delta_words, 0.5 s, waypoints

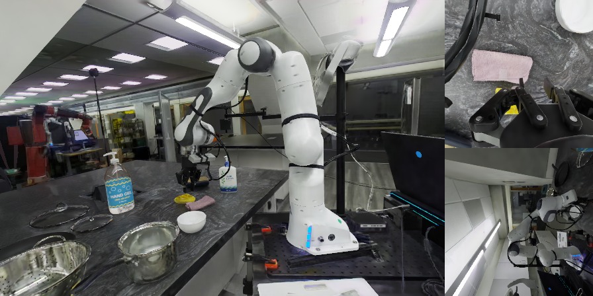R -187 337 993, -10 99 -6, -67 -12 -74, 42. Camera 443, -1 15 99, 100 8 0

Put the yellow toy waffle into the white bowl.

R left 45 down 32 away 100 tipaway 3 cw 5 tipright 6 open 47
